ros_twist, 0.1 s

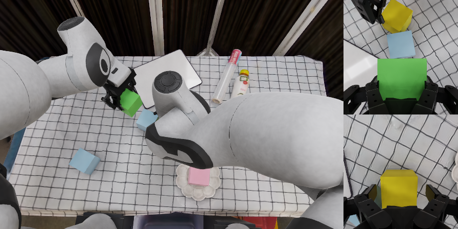R 406 17 93, 2 -3 -100, -89 -45 0, 85. L 468 184 158, -14 -24 -96, -87 50 0, 61. Camera 147 3 839, 37 2 -93, 7 -100 1

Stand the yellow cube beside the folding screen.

right_twist: {linear: {x: 0.000, y: -0.004, z: -0.076}, angular: {x: 0.04, y: 0.03, z: 0.01}}
right_gripper: {position: 0.085}
left_twist: {linear: {x: 0.000, y: 0.000, z: 0.000}, angular: {x: 0.00, y: 0.00, z: 0.00}}
left_gripper: {position: 0.021}
